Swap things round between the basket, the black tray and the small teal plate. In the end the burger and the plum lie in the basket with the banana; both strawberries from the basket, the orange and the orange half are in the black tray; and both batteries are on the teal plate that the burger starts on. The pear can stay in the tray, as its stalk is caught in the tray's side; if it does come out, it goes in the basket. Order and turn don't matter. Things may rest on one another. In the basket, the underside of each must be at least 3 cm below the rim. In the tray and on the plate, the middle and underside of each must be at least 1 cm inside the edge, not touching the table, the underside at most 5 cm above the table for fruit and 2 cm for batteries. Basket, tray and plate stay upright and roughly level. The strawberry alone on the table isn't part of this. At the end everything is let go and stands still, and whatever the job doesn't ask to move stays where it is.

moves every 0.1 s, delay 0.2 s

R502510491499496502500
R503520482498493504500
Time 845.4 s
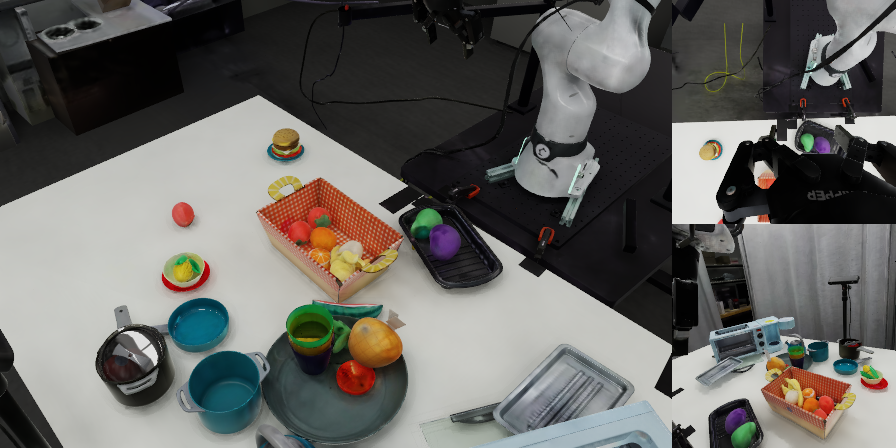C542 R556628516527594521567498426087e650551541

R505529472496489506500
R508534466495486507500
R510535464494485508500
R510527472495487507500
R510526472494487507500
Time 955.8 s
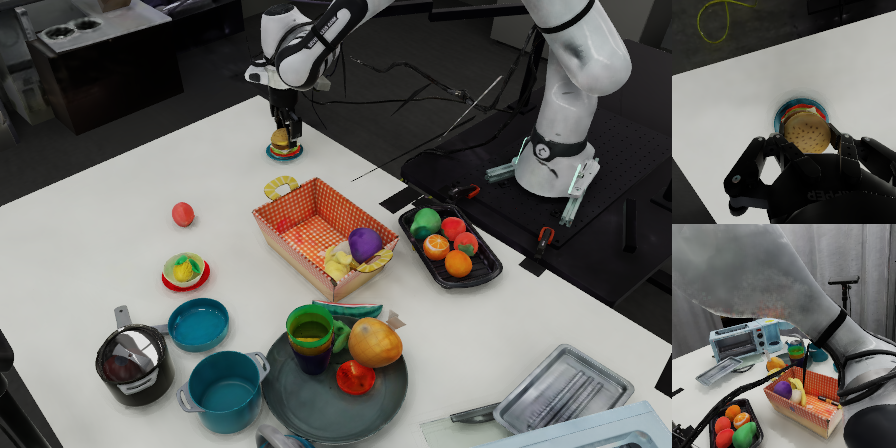C542 R467712561500600502550502414065e559580527

R508442492498501498490
R509429492
R511422492
R513421491500502497490
R511433493501502499490
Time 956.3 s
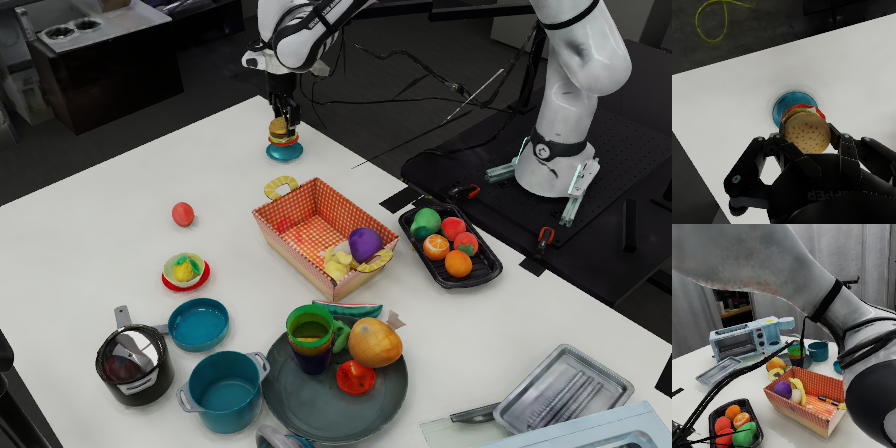C542 R466700559501600499551499414065e564575526

R507445497502502500490
R508466499
R510481500502502498490
R512491501502503497490
R512494501502503497490
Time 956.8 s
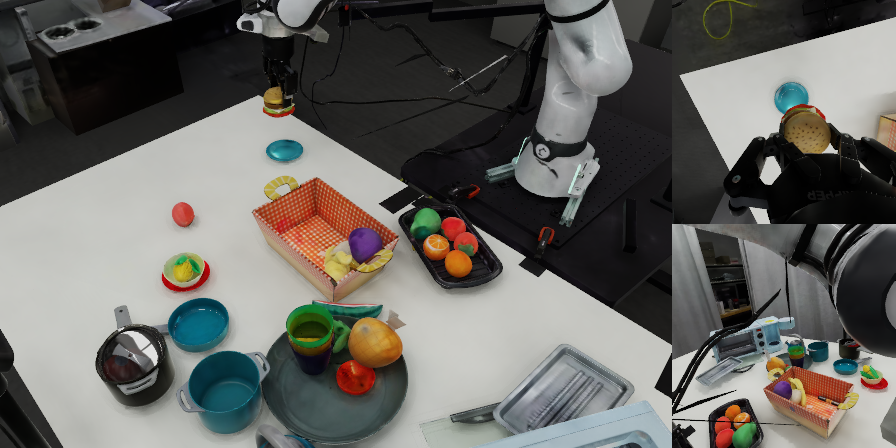C542 R465680557498600499552500414065e571566526

R512494501502503497490
R512494501502502497490
R512494501501502497490
R512494500501502497490
R511494500501502497490
R511494500501502497490
R511494500501502497490
R511494501502502497490
R511494501502502498490
R509494500501502498490
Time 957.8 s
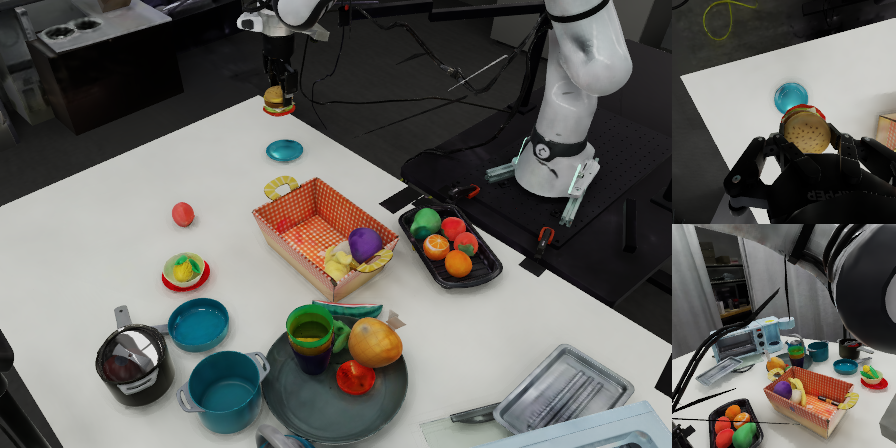C542 R465679557498600499551500414065e572566526

R509494500
R509494499
R508494500
R508494499
R508494499
R508494499
R508494499
R508494499
R507494500
R506495500
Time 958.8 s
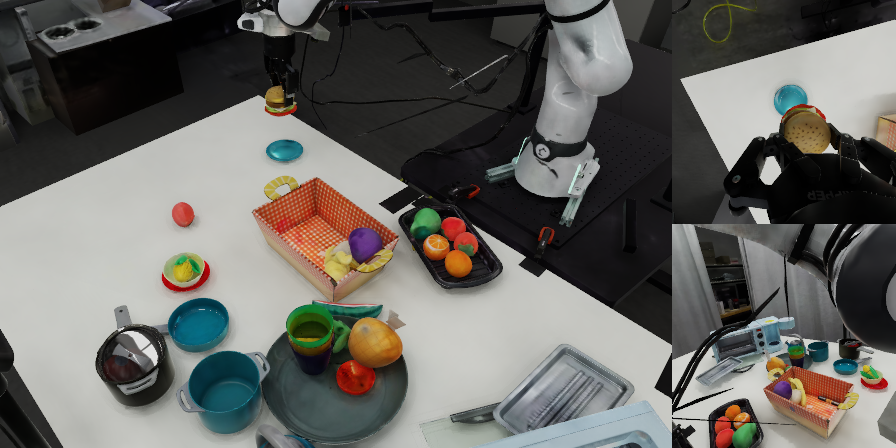C542 R466679557500600499550499414065e572566526

R505497499
R504498500
R503499500
R502500500
hold
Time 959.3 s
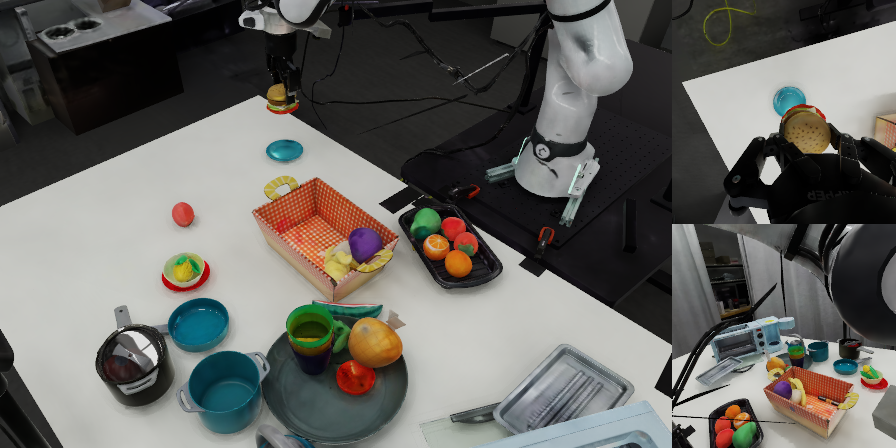C542 R467678557500600499550499413065e573565525

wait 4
R505500488
R507500477
R510500464
R512500456
R513500453
R509500466500500503490
R508500467500500504490
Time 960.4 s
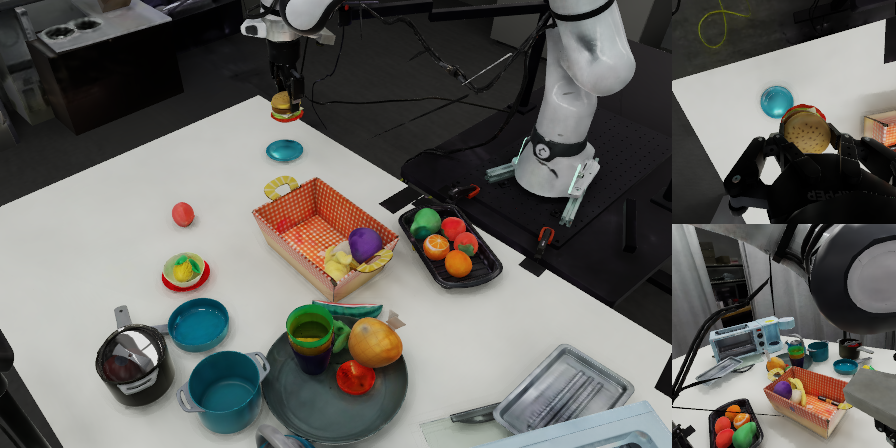C542 R471678547503600499549498413065e576563523

R508500466500500504490
R509501460500500504490
R506501466500500504490
R507500464500500504490
R507500463500500504490
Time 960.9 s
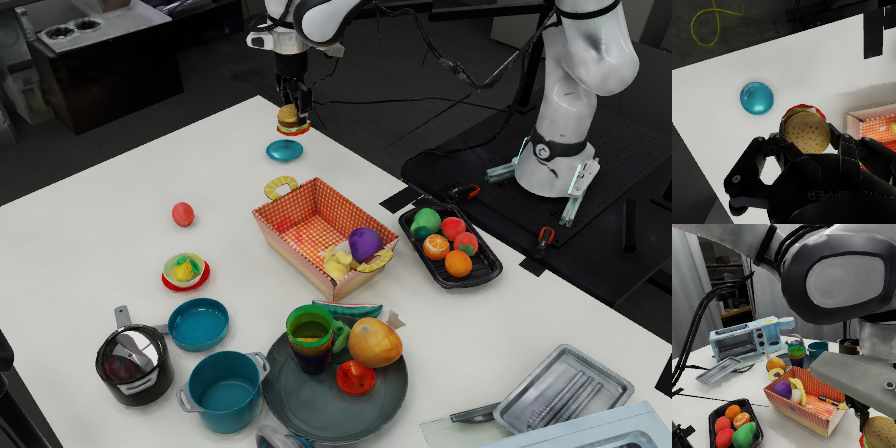C542 R476679533502600500550498413065e581559519

R508500458500500504490
R505500466500500503490
R506500465500500503490
R506500464500500504490
R507500459500500504490
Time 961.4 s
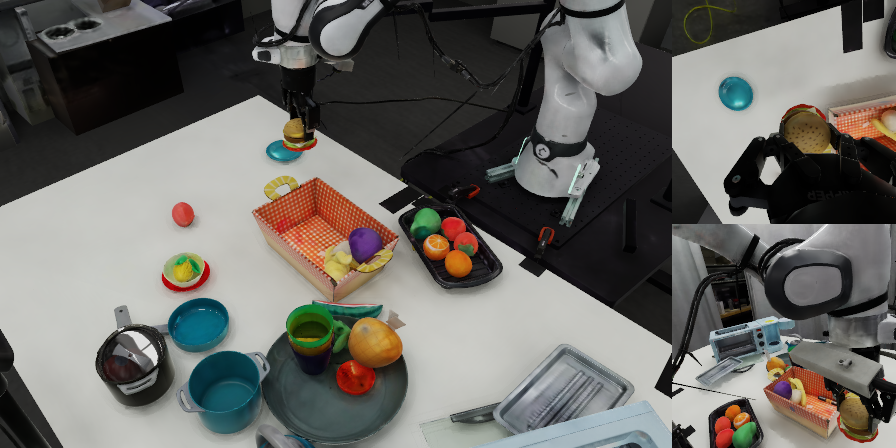C542 R480679518502600500550499413065e585557516

R505500466499500504490
R505500464499500504490
R506500463499500504490
R507500458499500503490
R504500466500500503490
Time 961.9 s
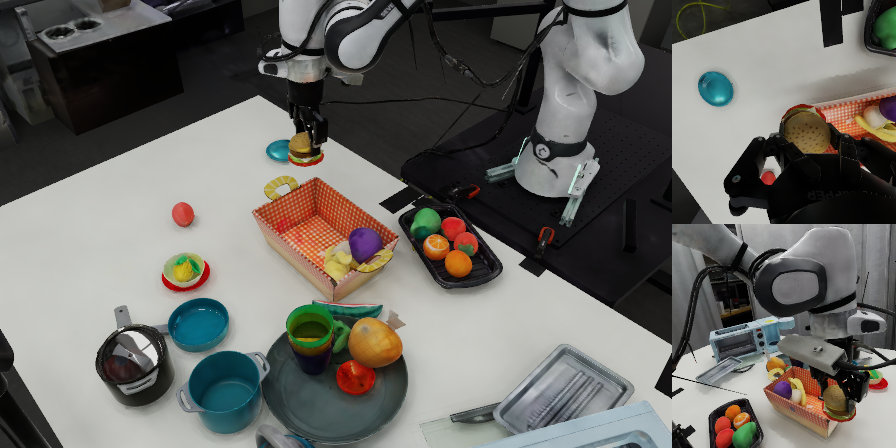C542 R485679505501600500550499413065e588555513

R504500464500500503490
R505500463499500504490
R506500458499500504490
R504500466499500504490
R504505465499500503490
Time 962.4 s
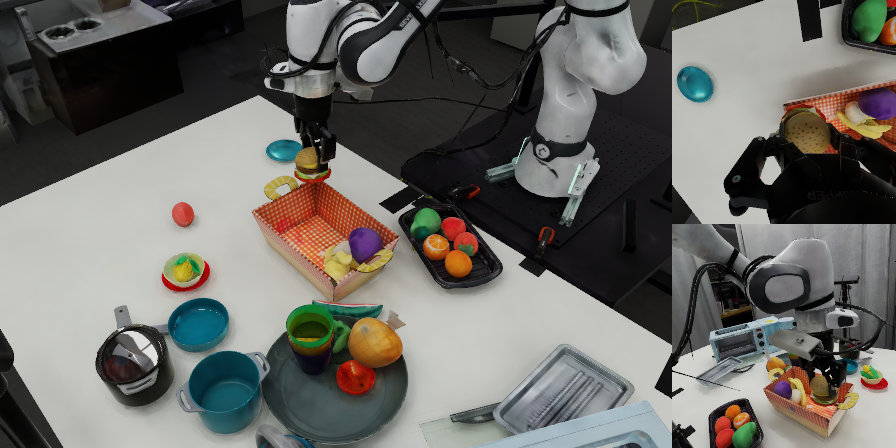C542 R489680491501600500550500413065e590555511

R504510464499501503490
R504515461499501503490
R501528467499500503490
R496540476499500503490
R492543485
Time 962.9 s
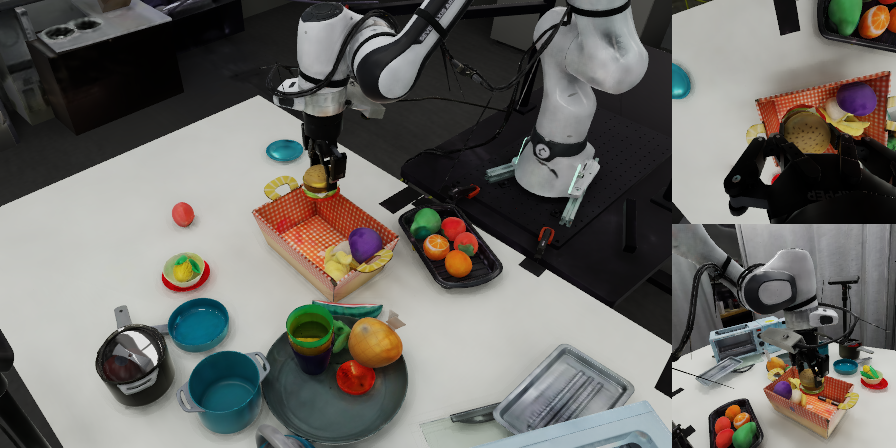C542 R494681477500600499550500413065e591555508

R489549492
R488547494
R488543494
R489538493
R489532493
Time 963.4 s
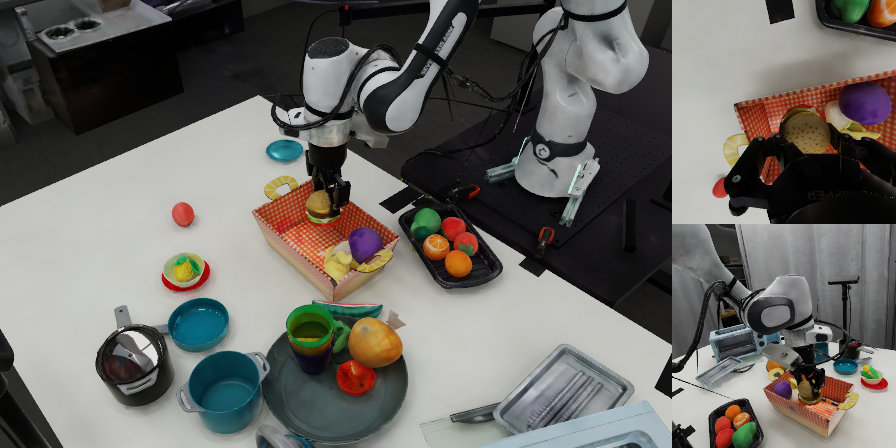C542 R495695474499600501550501413065e585559504

R488526492498501502490
R489521493498501502490
R489518493497501501490
R490517493
R490514493497501501490
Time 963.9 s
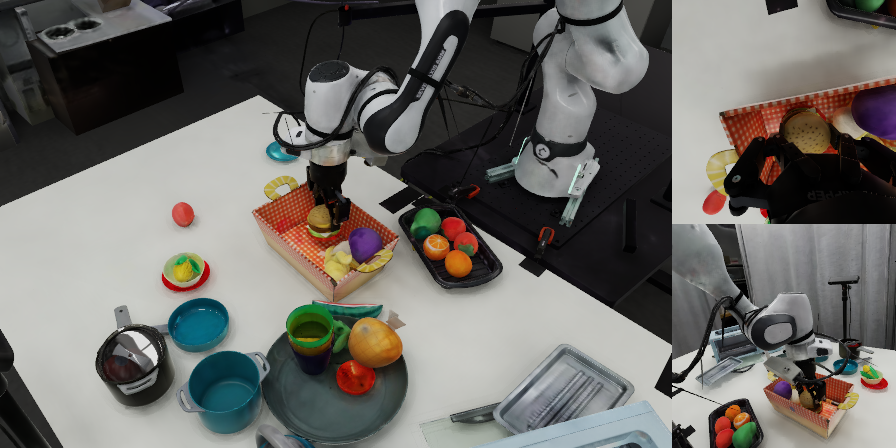C542 R495704474499600502550502414065e581562501

R491514493498501500490
R492514494
R493514494498501499490
R492512494
R491510493
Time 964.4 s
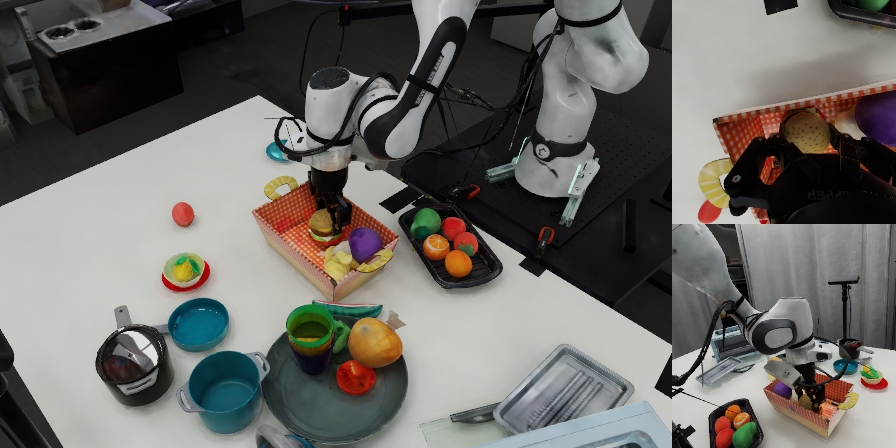C542 R496707474500600502551502414065e579564500

R490508493497501500490
R489507493497501501490
R490507494498501501515
R491506495498501501515
R491505495498501501515
